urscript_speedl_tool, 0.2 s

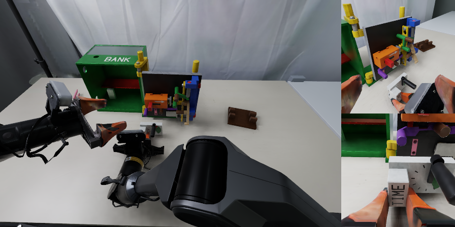R -100 454 346, 4 30 95, 100 0 -5, 22. L -158 286 292, 73 27 63, 65 2 -76, 99. Camera 481, 0 70 72, 100 0 0

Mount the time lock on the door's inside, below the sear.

speedl(in_tool([-0.017, 0.001, 0.025, -0.01, -0.01, 0.00]), a=5) # right
rq_move(255) # right
speedl(in_tool([0.000, 0.000, 0.000, 0.00, 0.00, 0.00]), a=5) # left
rq_move(1) # left
